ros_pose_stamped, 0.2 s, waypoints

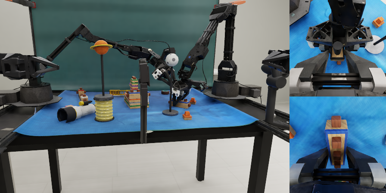R -32 -196 15, 17 19 -97, -74 67 0, 31. L -12 -180 111, -48 -54 -69, -74 67 0, 30. Camera -979 107 274, 96 -14 -22, -15 -99 0
right_pose: {position: {x: -0.0320, y: -0.1960, z: 0.0146}, orientation: {x: -0.400, y: 0.907, z: 0.055, w: 0.118}}
right_gripper: {position: 0.0309}
left_pose: {position: {x: -0.0119, y: -0.1800, z: 0.1115}, orientation: {x: 0.375, y: -0.840, z: 0.162, w: 0.359}}
left_gripper: {position: 0.0305}

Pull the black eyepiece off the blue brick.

right_gripper: {position: 0.0193}
left_pose: {position: {x: -0.0148, y: -0.1759, z: 0.0985}, orientation: {x: 0.375, y: -0.844, z: 0.148, w: 0.354}}
left_gripper: {position: 0.0198}
